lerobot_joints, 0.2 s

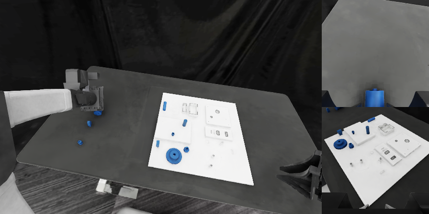R joints -38 94 67 -65 -54 -91, 287 -334 116, 48 64 -59, 79 -61 -2, 30. L joints 13 115 72 -6 -1 0, 468 361 23, 64 16 -75, 24 -97 -1, 43. Camera 128 34 548, 61 6 -79, 17 -98 5
{"right_j1.pos": -38.2, "right_j2.pos": 93.9, "right_j3.pos": 67.0, "right_j4.pos": -64.9, "right_j5.pos": -53.7, "right_j6.pos": -90.6, "right_grip.pos": 40, "left_j1.pos": 13.2, "left_j2.pos": 115.5, "left_j3.pos": 72.4, "left_j4.pos": -5.9, "left_j5.pos": -0.7, "left_j6.pos": -0.2, "left_grip.pos": 59}

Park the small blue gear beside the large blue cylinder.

{"right_j1.pos": -38.2, "right_j2.pos": 93.9, "right_j3.pos": 67.0, "right_j4.pos": -64.9, "right_j5.pos": -53.7, "right_j6.pos": -90.6, "right_grip.pos": 40, "left_j1.pos": 13.2, "left_j2.pos": 115.5, "left_j3.pos": 72.9, "left_j4.pos": -6.4, "left_j5.pos": -0.7, "left_j6.pos": -0.2, "left_grip.pos": 60}
